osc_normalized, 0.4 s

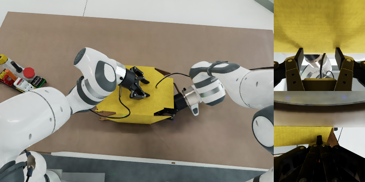R 335 -64 30, -40 86 -33, -90 -43 0, 0. L 415 -28 136, 5 -69 -72, 100 7 1, 61. Camera 8 1 965, 43 2 -90, 7 -100 2

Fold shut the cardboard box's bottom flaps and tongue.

[-0.015, -0.312, 0.051, 0.014, 0.015, -0.226, 1.00, 0.000, 0.000, 0.000, 0.000, 0.000, 0.000, -0.39]
